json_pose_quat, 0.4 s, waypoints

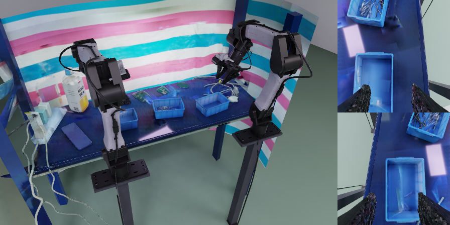R 205 -218 183, -3 54 -84, 99 13 4, 44. L 233 235 194, -3 -56 -83, -100 5 0, 43. Camera -679 386 842, 72 -29 -63, -37 -93 1
{"right": {"position": [0.205, -0.218, 0.183], "rotation": [0.197, -0.630, -0.725, -0.199], "gripper": 0.044}, "left": {"position": [0.233, 0.235, 0.194], "rotation": [0.210, 0.658, -0.694, 0.201], "gripper": 0.043}}

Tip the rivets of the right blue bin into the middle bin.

{"right": {"position": [0.195, -0.211, 0.194], "rotation": [0.229, -0.634, -0.712, -0.198]}, "left": {"position": [0.233, 0.235, 0.193], "gripper": 0.044}}
